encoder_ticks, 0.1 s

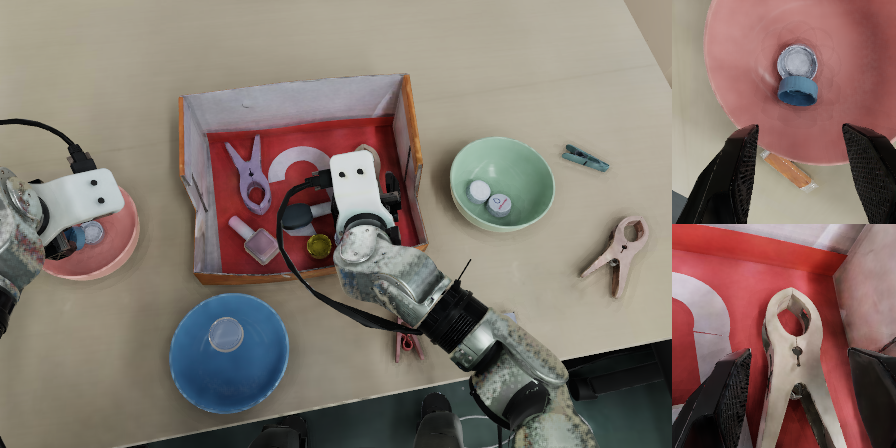R joints -53 -17 41 19 57 33 -55, 422 -73 41, 86 -15 -49, -4 -97 23, 51. L joints -89 67 -87 30 -16 29 -58, 373 291 90, 31 11 -94, -89 -31 -33, 45. Camera 90 3 665, 41 -4 -91, -11 -99 0
1444,1849,2516,2262,2696,2420,1427,51,1040,2815,1053,2386,1861,2373,1392,45

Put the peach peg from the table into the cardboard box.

1528,1839,2511,2003,2710,2461,1211,56,1040,2815,1053,2386,1861,2373,1392,44
